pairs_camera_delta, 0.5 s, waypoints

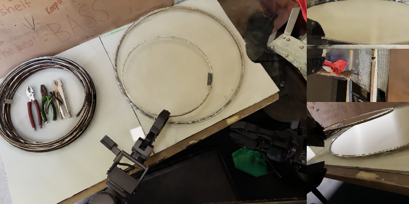R 273 101 678, -78 -26 57, 24 71 66, 29. L 42 46 681, 54 -78 31, 0 -37 -93, 7. Camera 764, -1 -25 -97

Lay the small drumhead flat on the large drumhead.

R: position x=+0 y=-2 z=-3 rotation rx=+0.4 ry=-0.3 rz=+0.0 | L: position x=+43 y=-66 z=+49 rotation rx=-17.0 ry=-0.3 rz=+4.4 grip=-7
